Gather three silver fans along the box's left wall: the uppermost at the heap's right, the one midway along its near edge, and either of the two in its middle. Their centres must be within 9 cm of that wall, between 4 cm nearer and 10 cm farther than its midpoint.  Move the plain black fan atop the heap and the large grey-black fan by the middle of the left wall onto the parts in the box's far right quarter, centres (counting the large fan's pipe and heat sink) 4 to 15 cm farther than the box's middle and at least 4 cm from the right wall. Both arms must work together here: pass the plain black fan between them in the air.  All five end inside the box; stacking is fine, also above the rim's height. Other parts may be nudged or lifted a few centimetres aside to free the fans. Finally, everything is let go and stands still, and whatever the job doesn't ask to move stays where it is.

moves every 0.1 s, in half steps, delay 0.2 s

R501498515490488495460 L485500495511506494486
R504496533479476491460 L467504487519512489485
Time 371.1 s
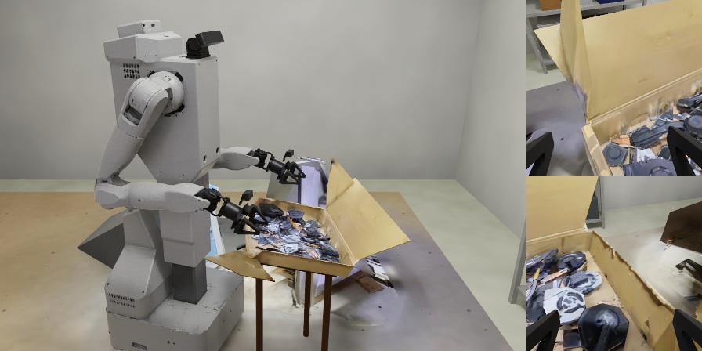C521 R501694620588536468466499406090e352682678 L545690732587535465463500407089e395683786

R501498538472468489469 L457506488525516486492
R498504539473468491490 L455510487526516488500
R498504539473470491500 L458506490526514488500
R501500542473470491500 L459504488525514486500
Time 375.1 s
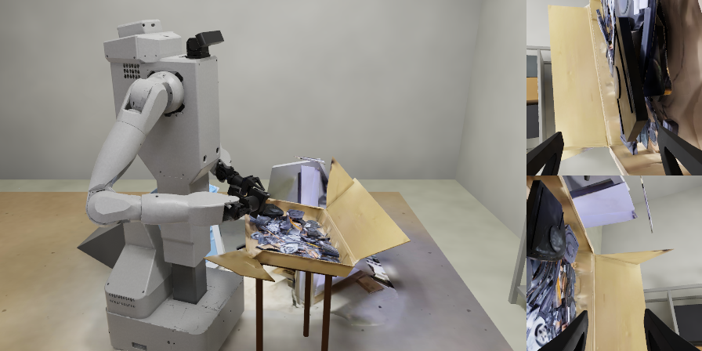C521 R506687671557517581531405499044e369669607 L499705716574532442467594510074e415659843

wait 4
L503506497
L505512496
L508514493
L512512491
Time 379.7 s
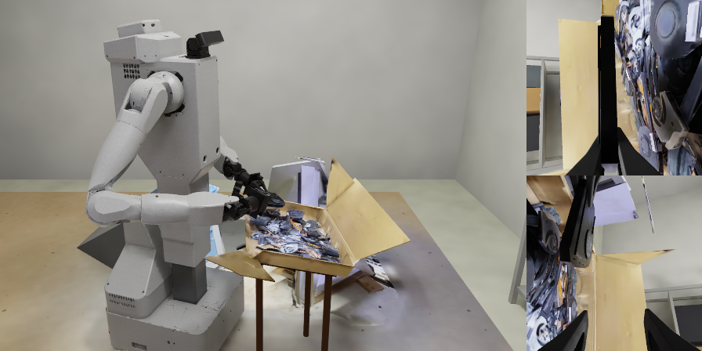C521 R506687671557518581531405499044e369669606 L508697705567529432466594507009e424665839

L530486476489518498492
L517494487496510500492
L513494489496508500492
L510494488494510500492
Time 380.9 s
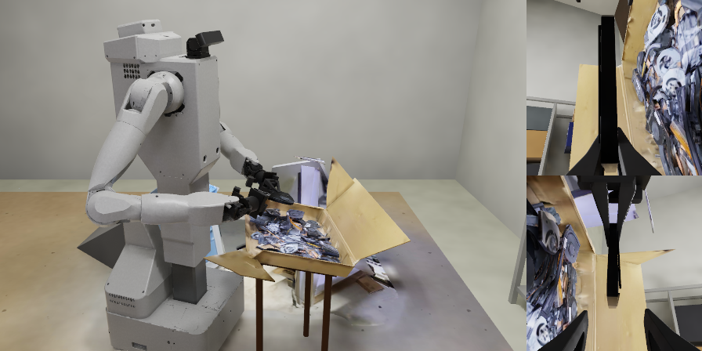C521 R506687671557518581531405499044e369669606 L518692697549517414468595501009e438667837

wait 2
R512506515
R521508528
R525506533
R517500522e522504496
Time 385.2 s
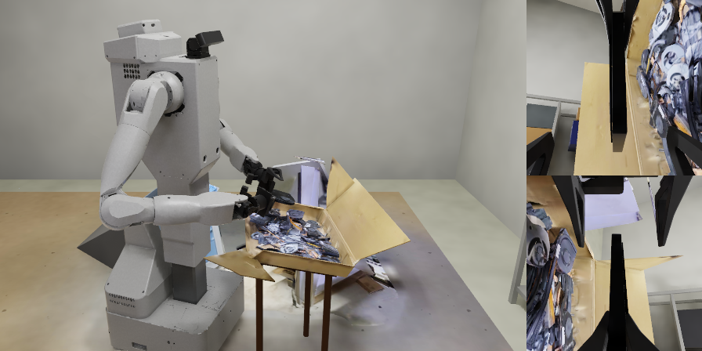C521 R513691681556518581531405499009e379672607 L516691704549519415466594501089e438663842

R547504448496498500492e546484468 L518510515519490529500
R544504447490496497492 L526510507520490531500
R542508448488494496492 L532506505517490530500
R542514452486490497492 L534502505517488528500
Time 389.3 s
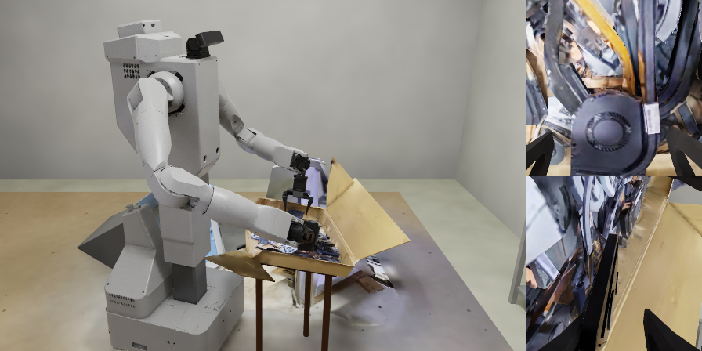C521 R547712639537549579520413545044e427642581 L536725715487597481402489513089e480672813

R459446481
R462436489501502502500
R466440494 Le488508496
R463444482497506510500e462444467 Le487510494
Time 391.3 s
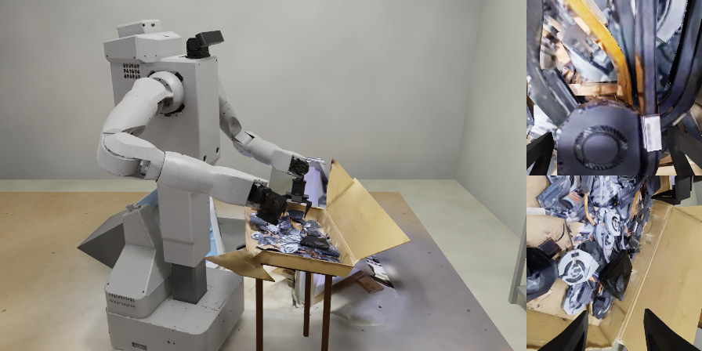C521 R515683622534568565553429547044e397612564 L535727715486597481402489514089e477675811

R496496500
hold
R497502503
R497502503
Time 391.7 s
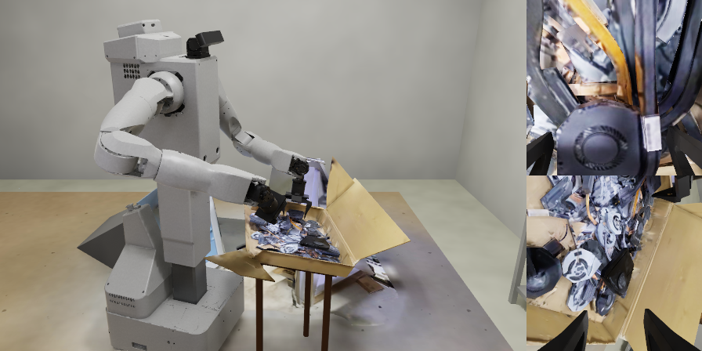C521 R515682621534569564555430546044e396611563 L535727715486597481402489514089e476675811

R497502503
R497502503
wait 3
L502500499500502500460
L502500499498502501460
L500500500500500500460
L502500499499500498460
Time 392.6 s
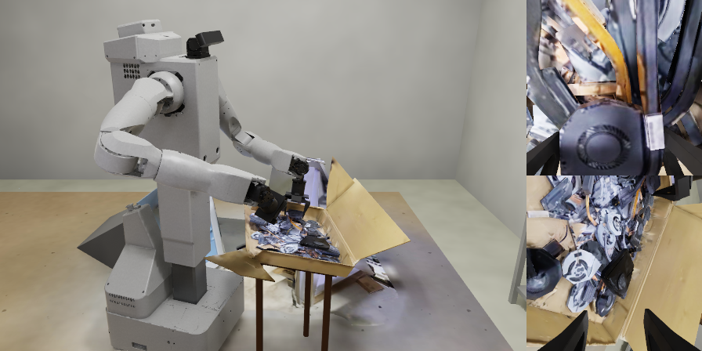C521 R515683622534569564555430546044e396611563 L535727715486597481402489515074e476675811

L499500498500500500460
L500500500500500500460
hold
hold
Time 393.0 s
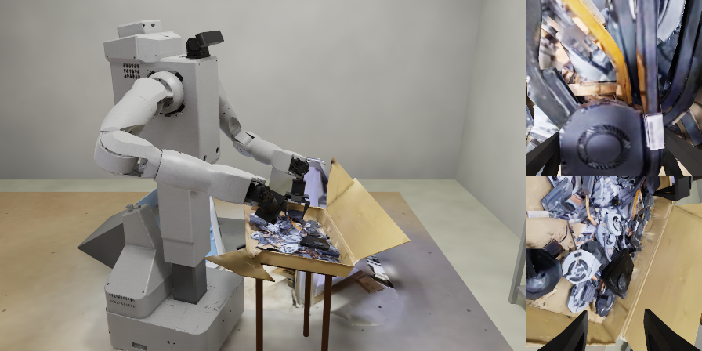C521 R515683622534569564555430546044e396611563 L535727715486597481402489514074e477674811

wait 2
L499458496494498502490
L500418494488496502490
L508406469486494503490
L519422459490494502490
L527454441494494500490
L523474425496496501490
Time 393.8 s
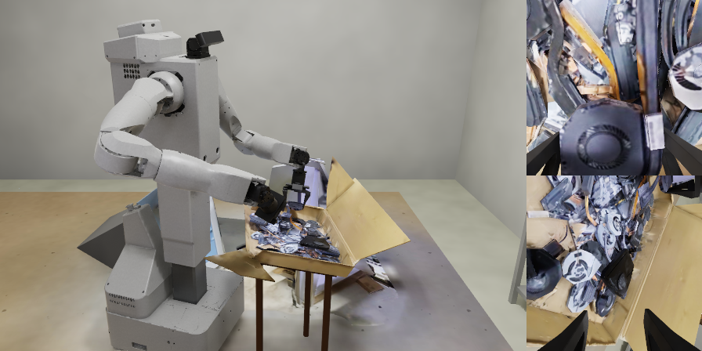C521 R515683622534569564555430546044e396611563 L537712711485595474401488511074e479674809

L519490420499496503490e543500439
L523492423499494503490e532508431
L532486426500494500490
L531490422498494501490
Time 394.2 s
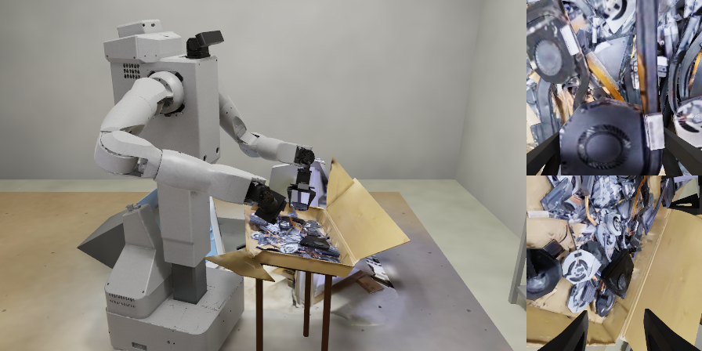C521 R515683622534569564555430546044e396611563 L539711697483595473402485509074e485675798

L518492416496496501490
L517492419499496503490
L522492421501494502490
L523490419
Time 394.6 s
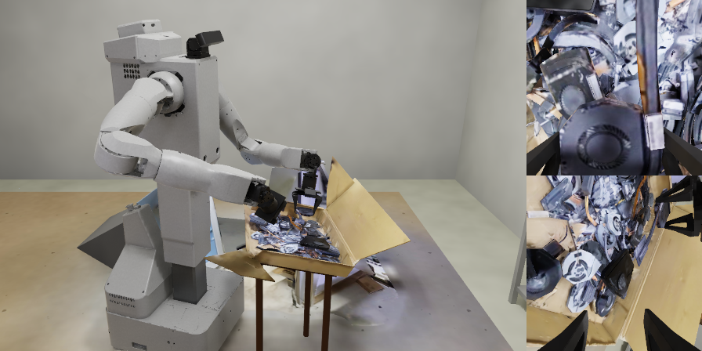C521 R515683622534569564555430546044e396611563 L544711684484595473401485504074e487678782

L521490420497496503490
L522490421499496503490
L522492421501494502490
L519492420499494503490
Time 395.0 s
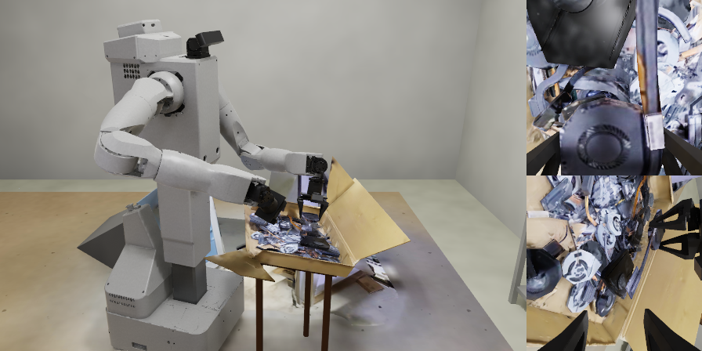C521 R515683622534569564555430546044e396611563 L549711670484595473401483501074e488678764

L517496419497496503490
L518502427499496503490
L514500452
L509512473498496501490
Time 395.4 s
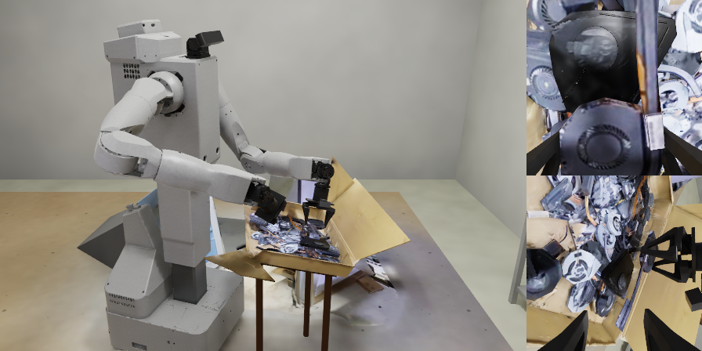C521 R515683622534569564555430546044e396611563 L552712656483595473402481497074e488677750

L504524483
L505534492
L497530493499498503490
L495516493
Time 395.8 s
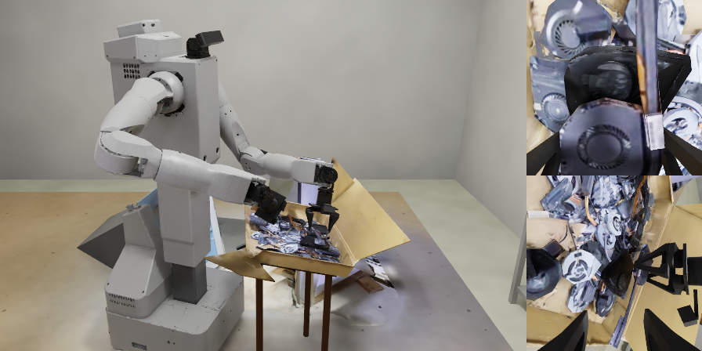C521 R515683622534569564555430546044e396611563 L555715652484595472402482495074e488675744

L495510493
L499510496
L499512498
L499514498e488502485
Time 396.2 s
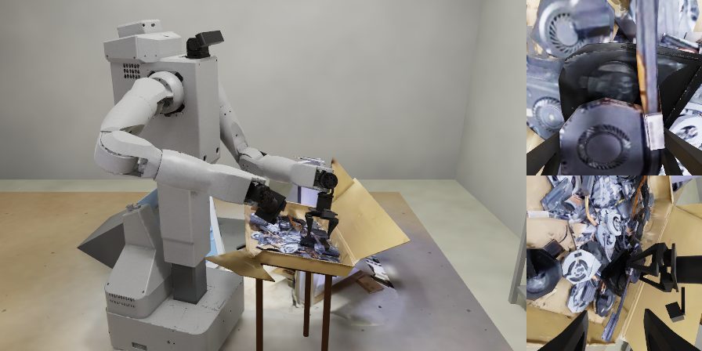C521 R515683622534569564555430546044e396611563 L554719652483595472402481494074e486676742

L499514498e488502485
L494516496
L494508496
L495504498
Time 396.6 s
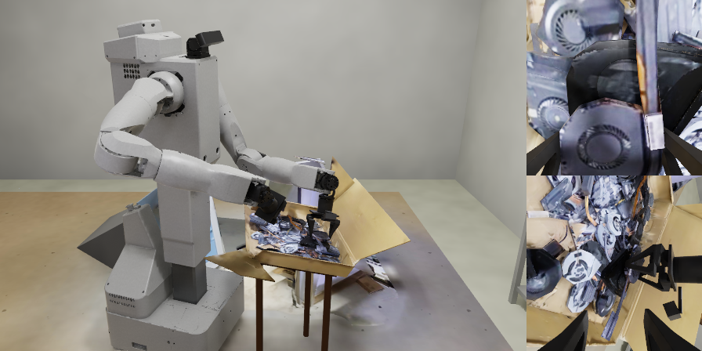C521 R515683622534569564555430546044e396611563 L555721652484594472402481493074e485676741

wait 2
L499498496
L499498498
L499498498500500500514
L500498500500500500513
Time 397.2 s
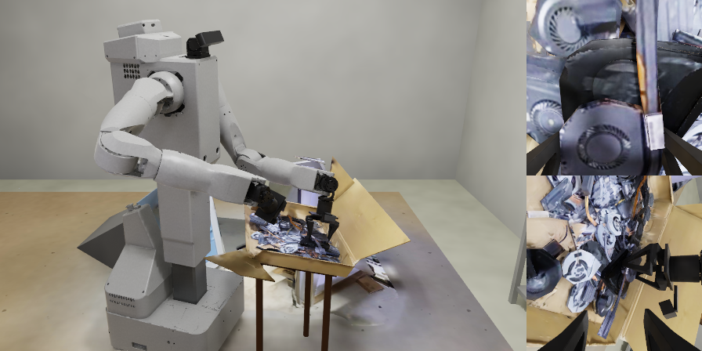C521 R515683622534569564555430546044e396611563 L555722652483594471402481494074e484676740

L502498499500500500512
hold
hold
hold
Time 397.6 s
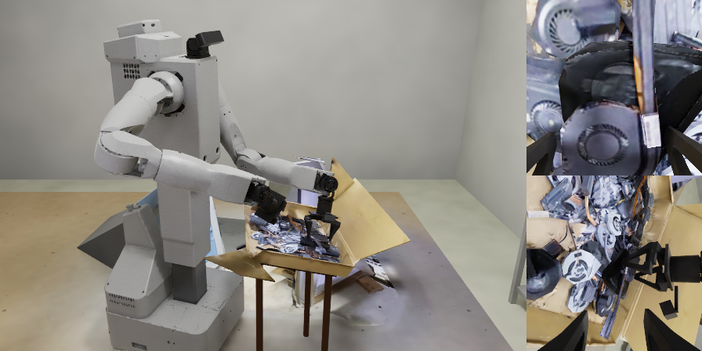C521 R515683622534569564555430546044e396611563 L555722652483594471402481494085e484676740

hold
L499468515499504498500
L499434530499510496500
L488446541498522488500
L480482550497530482500
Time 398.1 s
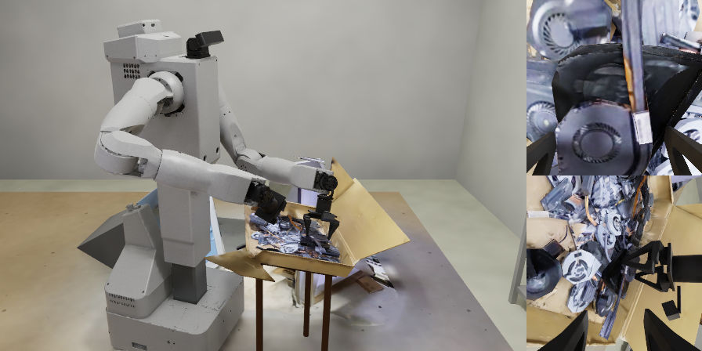C521 R515683622534569564555430546044e396611563 L551716652481594471402480499085e484677744

L461506551496534482500
L448520549496534484500
L442518545497536486500
L450510544496536484500
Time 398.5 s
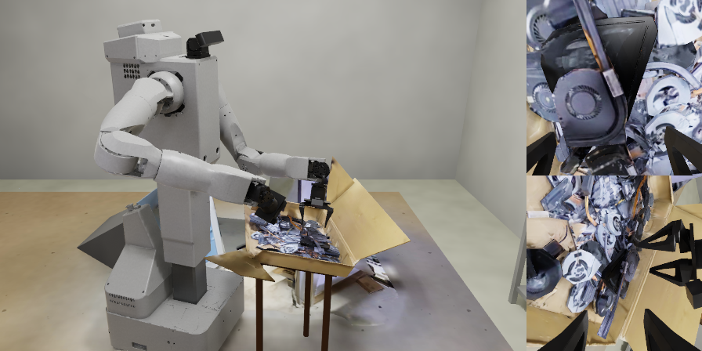C521 R515683622534569564555430546044e396611563 L547712660487595471403493521085e483680755

L475506531498520490500e504502563
L478510527498518490500e513496563
L482512532498524488500
L485504529498520488500
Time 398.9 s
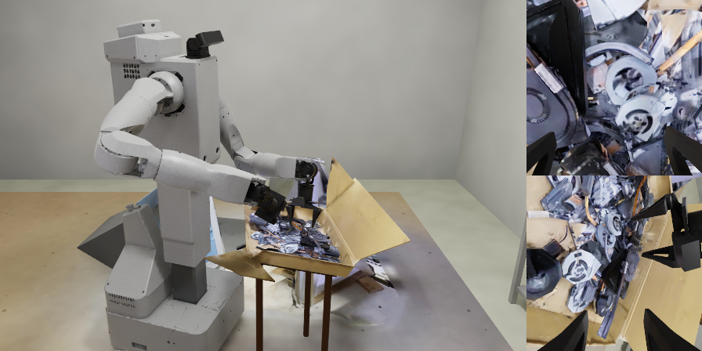C521 R515683622534569564555430546044e396611563 L537714665488595471408501540085e480683766

L486514520498520490500
L486520514498524490500e516490543
L488520513497522491500e521486545
L497518516499518492500
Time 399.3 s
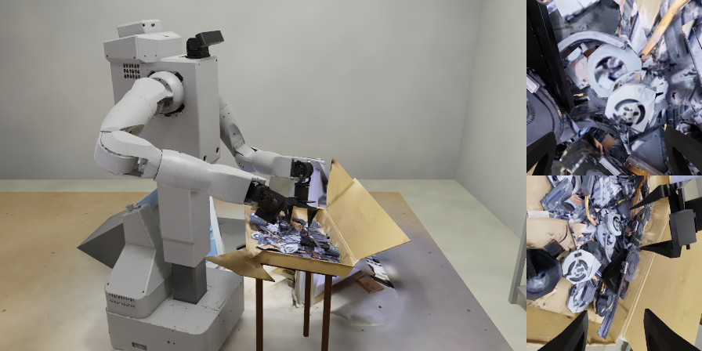C521 R515683622534569564555430546044e396611563 L534716667491595469417510555085e481682774

L513510512498514490500
L507510506498514490500
L503514503499516492500
L500516504500514494500e513490519
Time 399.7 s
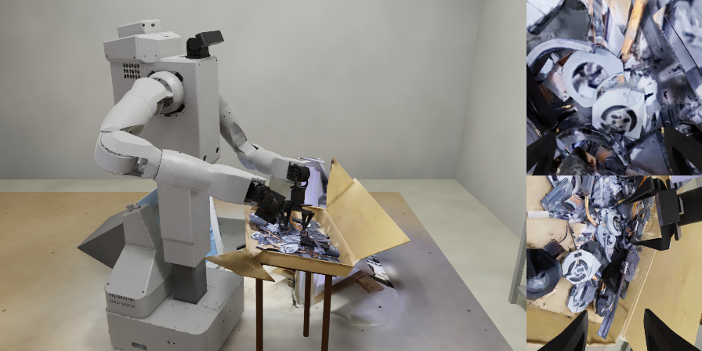C521 R515683622534569564555430546044e396611563 L534718669493595468425516564085e483681779

L501508504499506496500e514492514
L509500507
L509498507
L506500504
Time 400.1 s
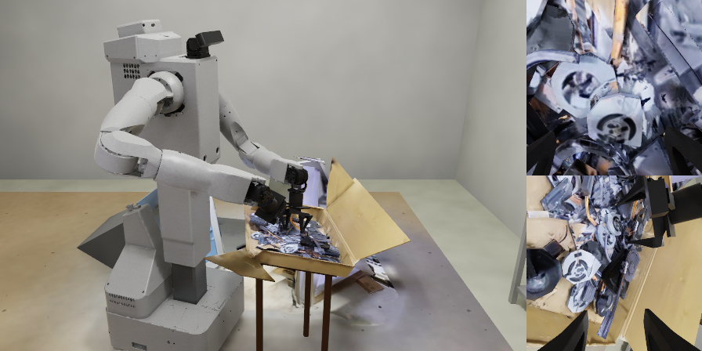C521 R515683622534569564555430546044e396611563 L532721669493595469430518569085e484680781

L503500503
L503500503
L503500503
hold
hold
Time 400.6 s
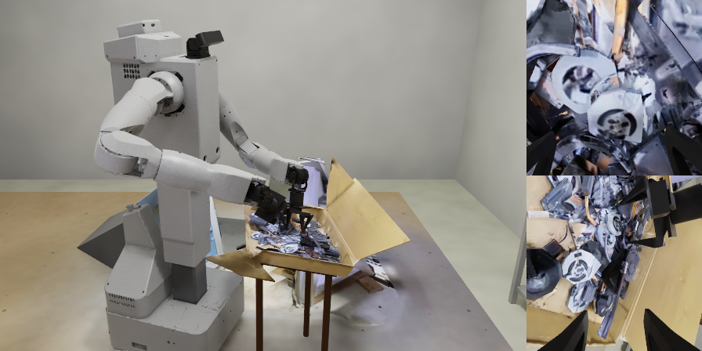C521 R515683622534569564555430546044e396611563 L532721669493595469430518569085e484680781

hold
hold
L497512497501498502479
L494522496501496502479
L492526495501496502490
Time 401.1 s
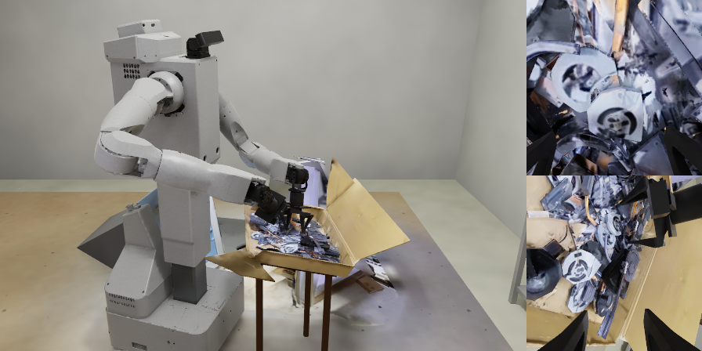C521 R515683622534569564555430546044e396611563 L533721669494595468430518569076e484680781

L489522493499496503500
L489520493
L490520497
L493518498
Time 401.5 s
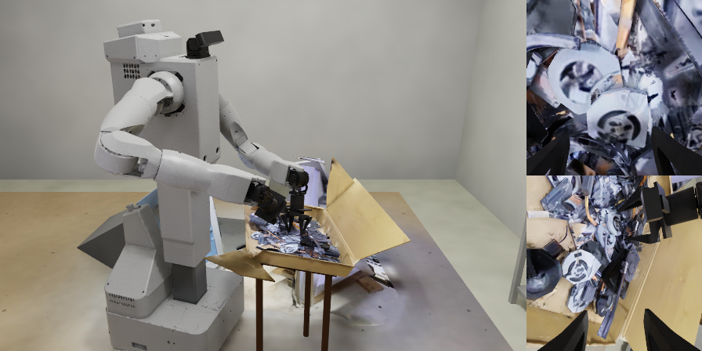C521 R515683622534569564555430546044e396611563 L533725669494595468428518567064e483680781

L493518498
L492516496
L490510497
L493506498
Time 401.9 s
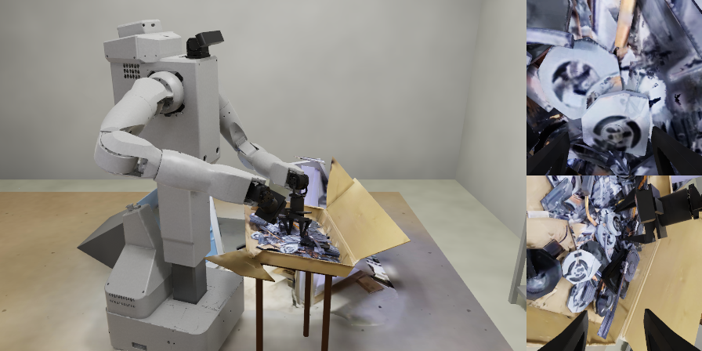C521 R515683622534569564555430546044e396611563 L533727669494595468427518566064e482681780

L493504498
L493502498
L493504498
L495504498
L495502498
hold
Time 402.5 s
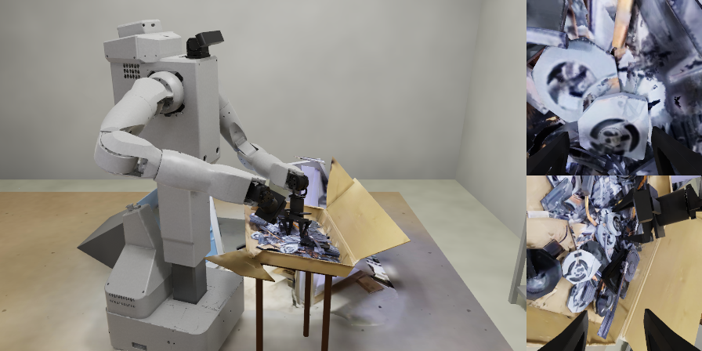C521 R515683622534569564555430546044e396611563 L533728669494595468427518566064e482681780

hold
hold
hold
L500500500501500502460
L500500500501500502460
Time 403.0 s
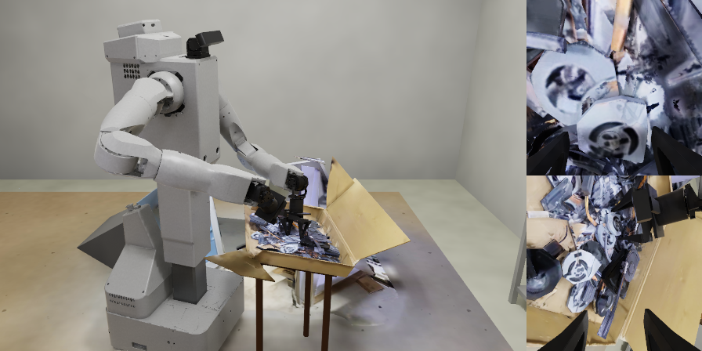C521 R515683622534569564555430546044e396611563 L532728669494594468427517566064e482681780

L499500498500500500460
L502500499500500500460
L500500500500500500460
hold
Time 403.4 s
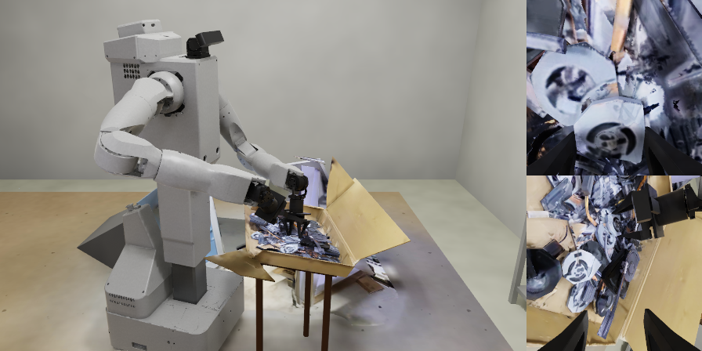C521 R515683622534569564555430546044e396611563 L532728669493595468427517566052e482681780

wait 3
R500500500498500501534 L500470506503498501490
R500500500498500501534 L502440512503496503490
R500500500500500500520 L503446507
R506508504498514507500 L511446519502494499490
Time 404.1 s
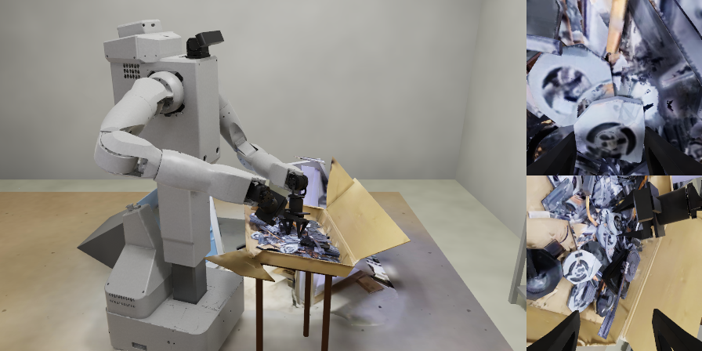C521 R514683622533569564555431547074e396611563 L530725669491595470426513566052e482681780

R512518508497528516500 L508446540507490502490
R507514512498520511500 L506460534505494502490e530478536
R508514516500518511500 L511474536504492500490e531476542
R512520515499528515500 L517480551507490502490
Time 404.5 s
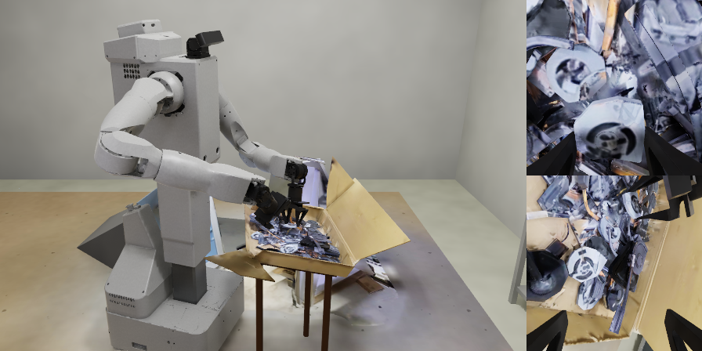C521 R516685622536572559565435539077e396611564 L530714673490595471423511563052e485679784

R513526517499534520500 L508488561508490504490
R510526522499532520500 L501498561508488505490
R510526522497532520500 L500502564508488505490e517472558
R511526519497534520500 L498502565509488507490e523466562
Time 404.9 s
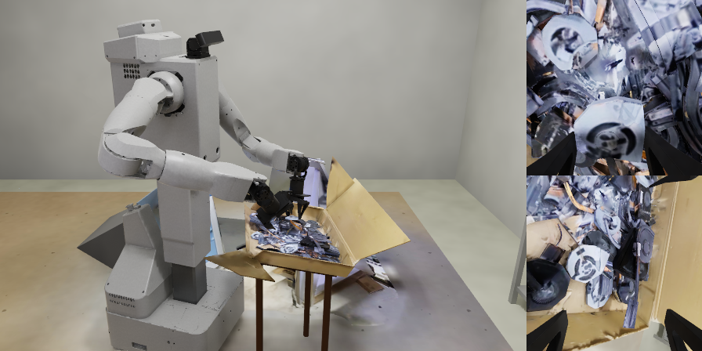C521 R519689624540577549580444523077e399613564 L532712683491596475419507558052e489675792

R512526521499534520500 L509498571512488504490
R510526522498532518500 L514496565510488503490
R510526522498532518500 L508494561508488504490
R510526522499532520500 L501500561508488505490e511470552
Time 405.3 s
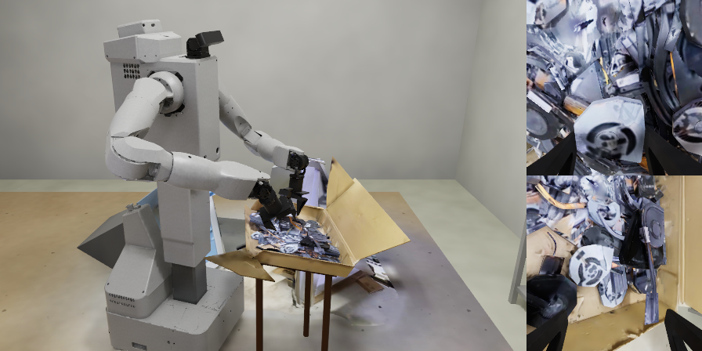C521 R521694626540584537590456502077e404616565 L533712695488597481414499551052e491670802

R512526521499532520500e533536515 L496504563509490507490e512466555
R515524522499534520500e534540517 L505504571510490505490
R511530524499534520500 L512500566510488503490
R506536521499534522500 L506504562510486505490
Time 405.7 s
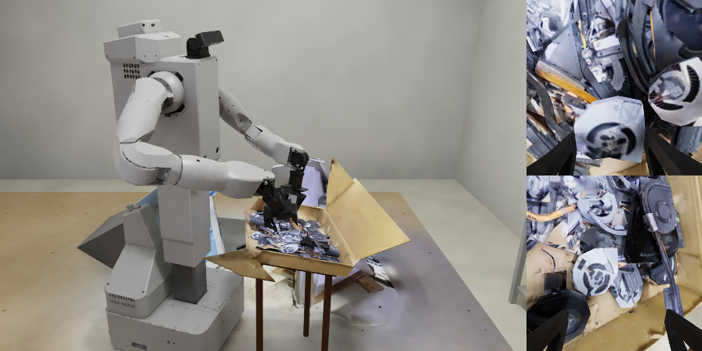C521 R524697629537589526592468479077e410621567 L531713706484598485411492544052e491666811

R509534518499534520500 L496524553509488507490e501478536
R512532515498532518500 L497538544509490507490e502482527
R511520511499518509500 L500528528508494504490
R505522509499516509500 L507524512504494500490
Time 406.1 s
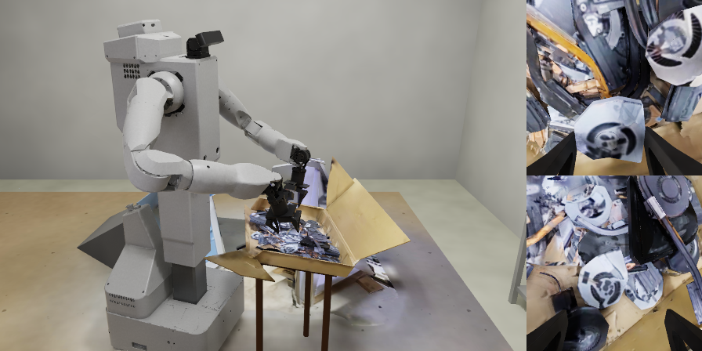C521 R525705632528594517589481457077e417627571 L531716716481598489408486536052e491663816

R503526503498520511500 L505524502
R504526500498522511500 L502530499503496501490
R503518509501512508500 L496524501
R501516508500510506500 L499514498e504496500
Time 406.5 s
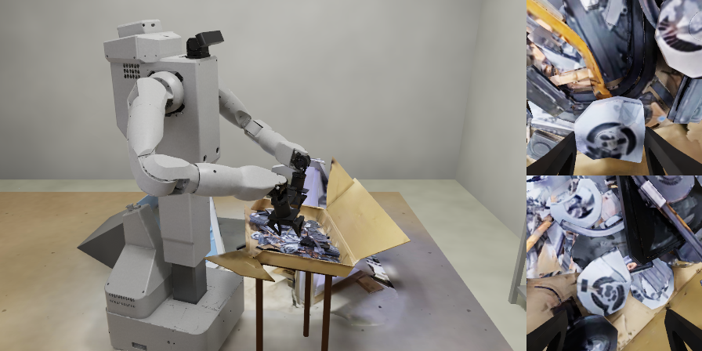C521 R526709633524596513583487446077e421631574 L533721718481598491407485532052e491663817

R502518499498512507500 L498512501e506494504
R502518499498514507500 L499510503
R501518504500512506500e534466494 L505508502
R504510500500512506500 L509506501
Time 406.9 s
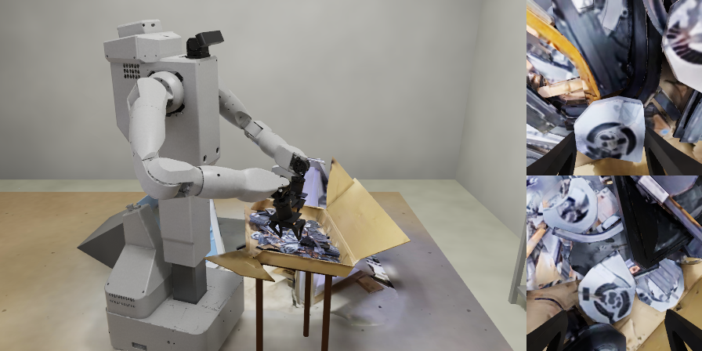C521 R526713634520597511579490440077e424632575 L531725717479598492407483533052e491663816

R522496492496512501500 L503508501
R526486490495506498500 L501506502
R520484497
R510492498
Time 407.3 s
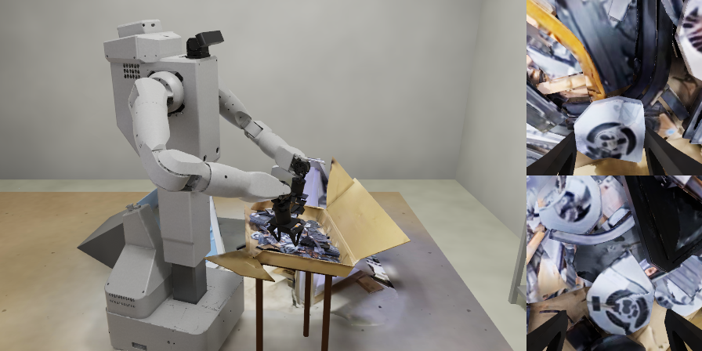C521 R525716634517598510575494435077e429627574 L532726718480598492407484532052e491663816

hold
hold
hold
R496520500499500498500 L500500500500500500514
R489540500499502496500 L500500500500500500513
